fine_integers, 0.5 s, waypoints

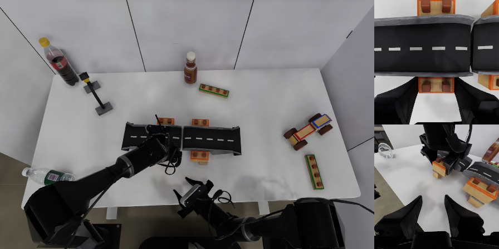R 152 25 49, 64 61 -47, 69 -72 2, 51. L 267 95 56, 28 -2 -96, -8 -100 0, 63. Camera 2 13 852, 43 -1 -90, -2 -100 0
15161,2528,4861,-22338,-9078,-13568,5069,26661,9459,5556,30963,-1192,4407,6321

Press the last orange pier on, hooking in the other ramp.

15182,2536,4858,-22318,-9081,-13544,4966,26910,9163,5268,30978,-1214,4527,5102
